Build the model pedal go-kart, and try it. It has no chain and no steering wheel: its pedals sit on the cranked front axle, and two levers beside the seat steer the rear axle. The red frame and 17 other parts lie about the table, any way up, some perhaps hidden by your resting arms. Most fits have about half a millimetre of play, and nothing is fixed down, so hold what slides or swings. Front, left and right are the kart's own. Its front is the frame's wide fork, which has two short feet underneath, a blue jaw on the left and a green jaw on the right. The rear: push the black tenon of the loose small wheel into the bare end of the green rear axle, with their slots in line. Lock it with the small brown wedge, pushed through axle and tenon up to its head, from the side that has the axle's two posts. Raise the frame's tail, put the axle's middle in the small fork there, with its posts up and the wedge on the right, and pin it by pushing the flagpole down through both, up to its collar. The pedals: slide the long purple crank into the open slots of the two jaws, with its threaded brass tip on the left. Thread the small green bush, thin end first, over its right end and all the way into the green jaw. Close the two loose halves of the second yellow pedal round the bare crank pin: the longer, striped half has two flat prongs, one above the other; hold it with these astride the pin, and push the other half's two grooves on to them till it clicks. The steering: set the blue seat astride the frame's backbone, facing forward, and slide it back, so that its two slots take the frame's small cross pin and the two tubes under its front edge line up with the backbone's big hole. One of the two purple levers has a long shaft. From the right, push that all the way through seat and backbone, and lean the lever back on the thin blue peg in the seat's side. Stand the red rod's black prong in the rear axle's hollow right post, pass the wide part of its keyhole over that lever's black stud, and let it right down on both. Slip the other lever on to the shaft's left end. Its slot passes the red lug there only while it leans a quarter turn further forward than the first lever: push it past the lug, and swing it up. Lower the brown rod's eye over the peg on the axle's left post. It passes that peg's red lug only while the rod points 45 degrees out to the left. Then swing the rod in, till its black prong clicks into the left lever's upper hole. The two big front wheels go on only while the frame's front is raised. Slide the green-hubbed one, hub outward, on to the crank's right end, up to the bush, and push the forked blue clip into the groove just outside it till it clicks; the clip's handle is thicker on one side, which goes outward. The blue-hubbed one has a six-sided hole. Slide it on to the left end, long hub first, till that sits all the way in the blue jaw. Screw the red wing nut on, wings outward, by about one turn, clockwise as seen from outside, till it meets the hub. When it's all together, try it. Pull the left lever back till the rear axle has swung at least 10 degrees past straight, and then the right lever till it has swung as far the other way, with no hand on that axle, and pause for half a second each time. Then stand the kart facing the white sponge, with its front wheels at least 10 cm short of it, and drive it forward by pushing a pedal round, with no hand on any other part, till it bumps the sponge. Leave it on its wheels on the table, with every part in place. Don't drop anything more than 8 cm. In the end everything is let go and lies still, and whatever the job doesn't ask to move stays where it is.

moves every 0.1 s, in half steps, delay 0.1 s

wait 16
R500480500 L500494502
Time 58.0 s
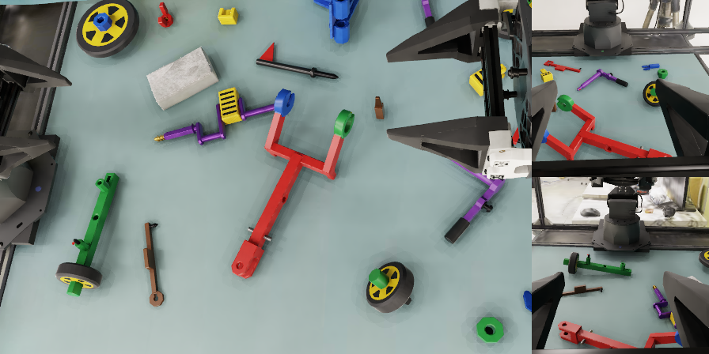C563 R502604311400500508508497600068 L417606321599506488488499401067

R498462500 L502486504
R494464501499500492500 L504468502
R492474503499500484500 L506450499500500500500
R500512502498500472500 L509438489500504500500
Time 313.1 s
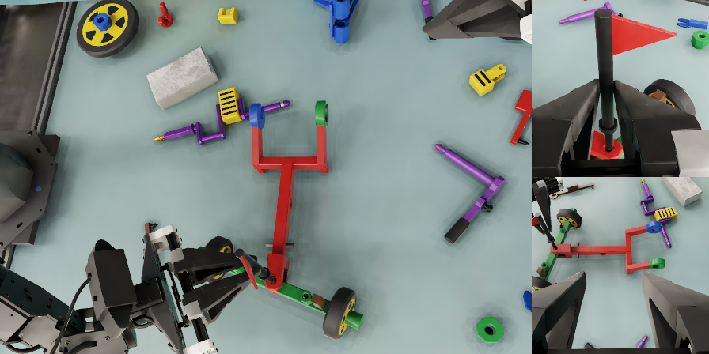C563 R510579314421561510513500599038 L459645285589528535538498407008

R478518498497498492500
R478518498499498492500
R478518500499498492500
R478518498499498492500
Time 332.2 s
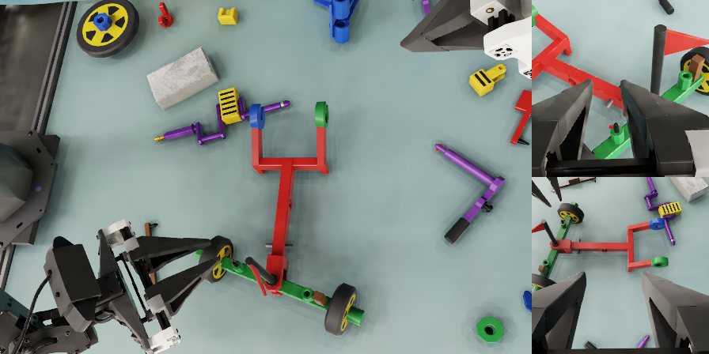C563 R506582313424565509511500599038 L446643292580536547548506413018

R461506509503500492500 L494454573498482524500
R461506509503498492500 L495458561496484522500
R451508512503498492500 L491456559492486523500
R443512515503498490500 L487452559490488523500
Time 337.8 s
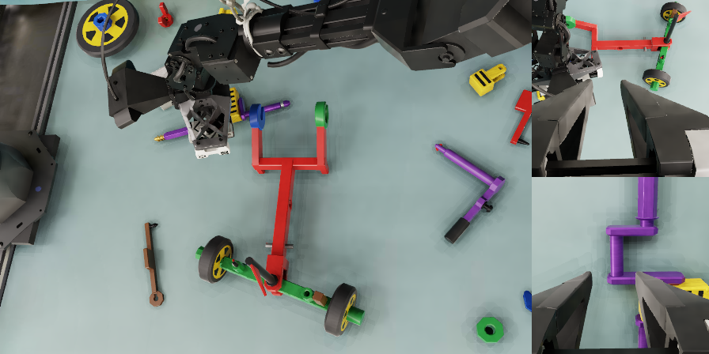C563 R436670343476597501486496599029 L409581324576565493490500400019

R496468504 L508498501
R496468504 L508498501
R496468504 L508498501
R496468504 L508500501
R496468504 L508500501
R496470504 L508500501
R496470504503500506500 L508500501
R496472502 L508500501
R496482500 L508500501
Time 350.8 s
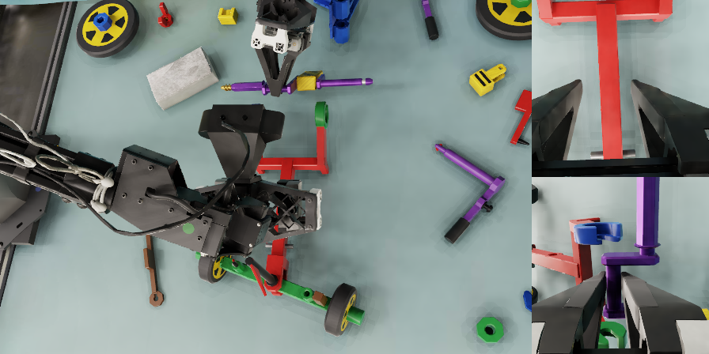C563 R462660350465567434512572568009 L462661311505589545599501487033

R497488494 L501492508
R498490496 L499490510
R498490496 L497490510
R500490496 L495494514
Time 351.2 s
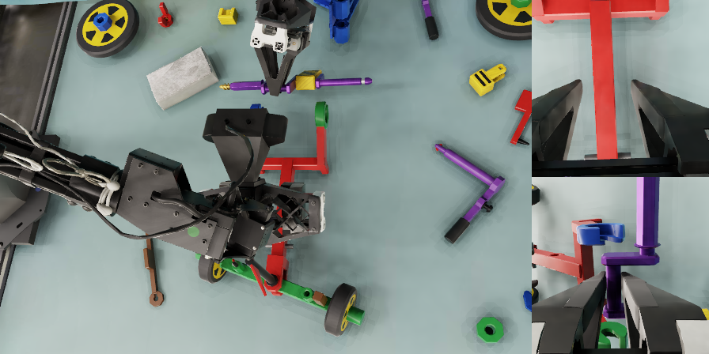C563 R462659350465567434511572568009 L463662311506589545599500486033

R498490496 L493496517
R498490496 L493490517
R500490496 L493486517
R498490496 L493484515
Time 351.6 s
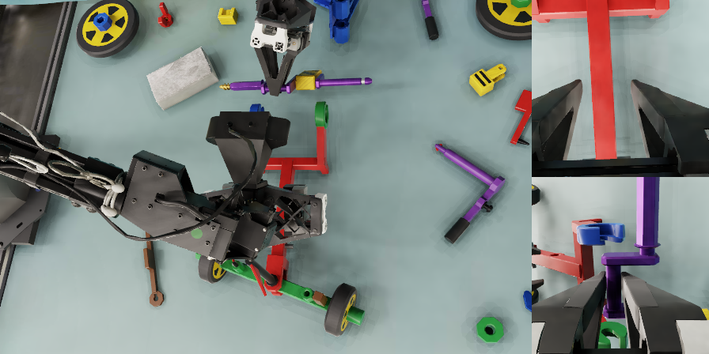C563 R462659350465567434511572568009 L463664311507589545599500486033

R497490494 L493482515
R500490496 L493482515
R498490496 L493482515
R497490494 L495482512
R498490496 L497480506
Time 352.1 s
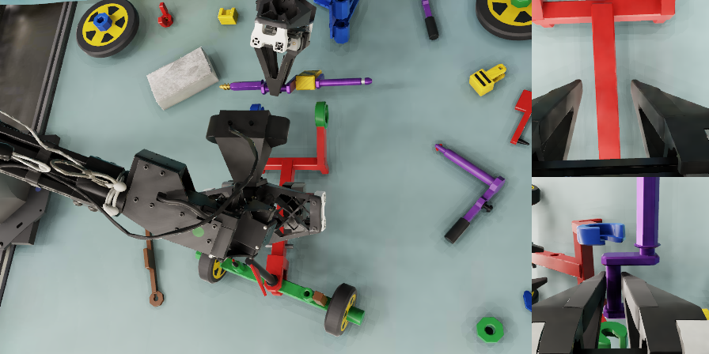C563 R462659350465567434511572568009 L462664313505589546599501487033

R498490496 L500482502
R498490496 L500486500
R498490496 L500486498
R498490496 L500486498
R500492496 L502486498
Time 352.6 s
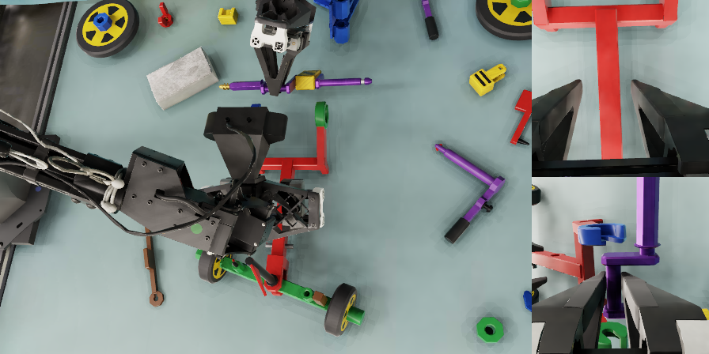C563 R462659350465567434511573568009 L462664313505589546599501487033

R500494496 L502486498
L502486498
L502486498
L502486498
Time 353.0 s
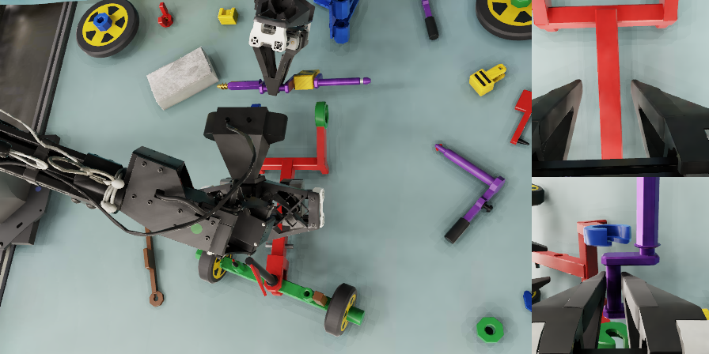C563 R462658350464567434510573568009 L462664313505589546599501487033

L500488498
L500492498
L500496500
hold
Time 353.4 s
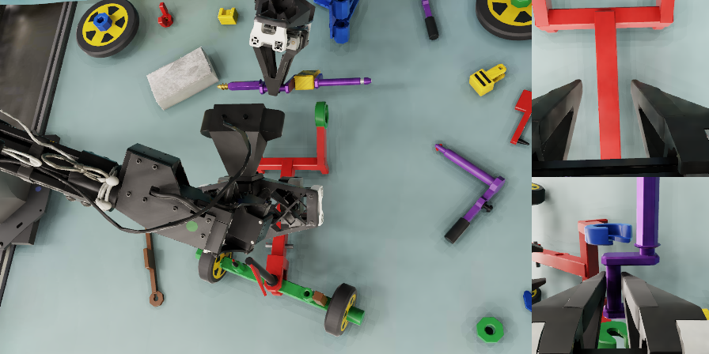C563 R462658350465566434510573568009 L462662313506589546599500487033

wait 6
L500508504502498500500
L501516508
L501524512502496502500
L501530516
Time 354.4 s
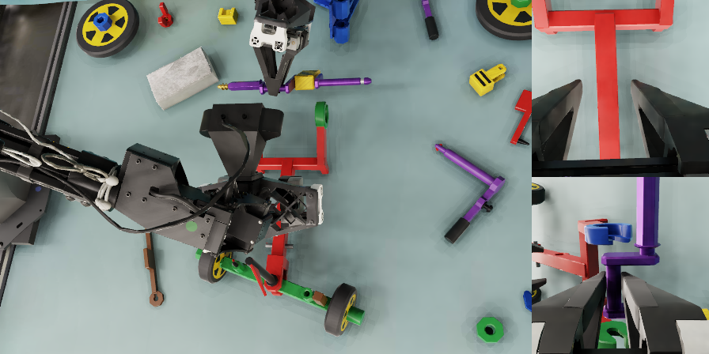C563 R462658350465566434510573568009 L463662313507588546599499488033

L502536520
L500538518
L497534514
L497532512
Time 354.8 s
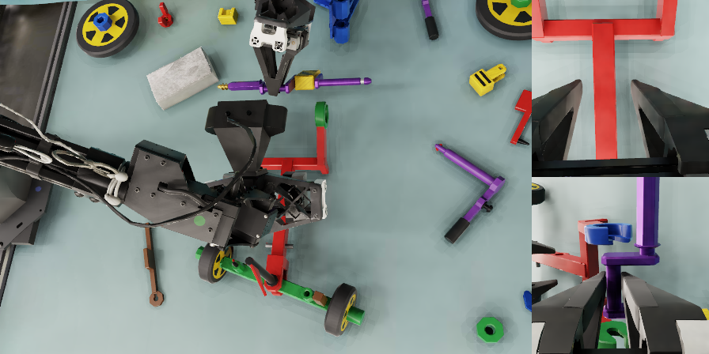C563 R462658350465566434510573568009 L463665316507588546599499489033

L497532510
L497532512
L497528510
L497526508
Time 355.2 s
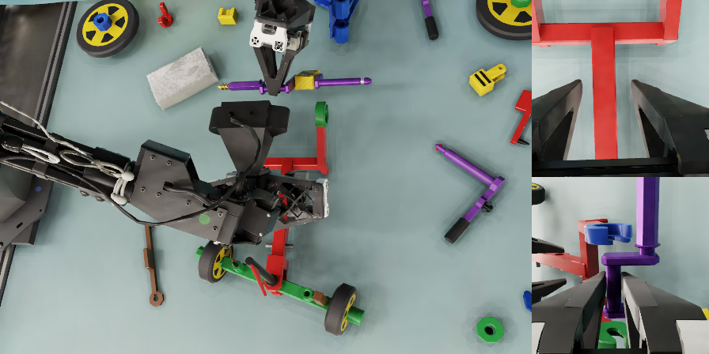C563 R462658350465566434510573568009 L463667317507588546599499488033

L497526508
L497526508
L495526510
L495524508
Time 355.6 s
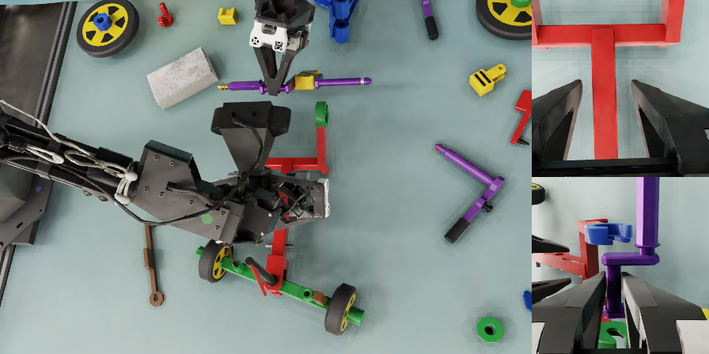C563 R462658350465566434510573568009 L463669317507588546599499488033

L497520506
L497518506
L496520504
L497518506
L496520504
L496520504
L497518506
L496518504
L497518506
L496518504
L496518504
L496518504
L496518504
L496518504
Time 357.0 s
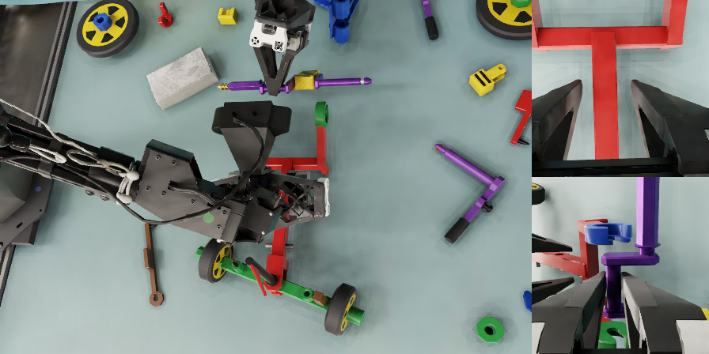C563 R462658350465566434510573568009 L463669318506588547599499488033

L498512504
L498508502
hold
hold
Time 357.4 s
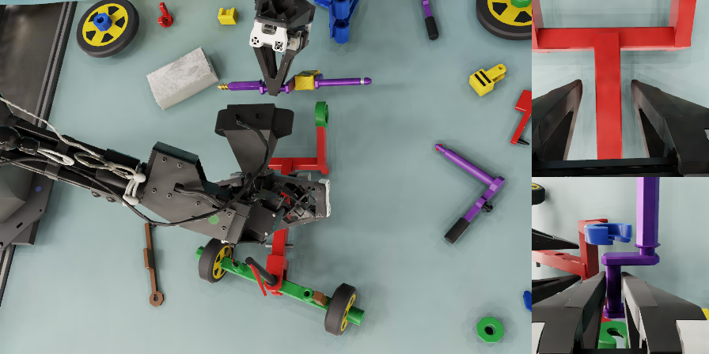C563 R462658350465566434510573568009 L463671318505588547599500489033

hold
hold
L500500500500500502473
L500500500500500502473
L500500500500500500485
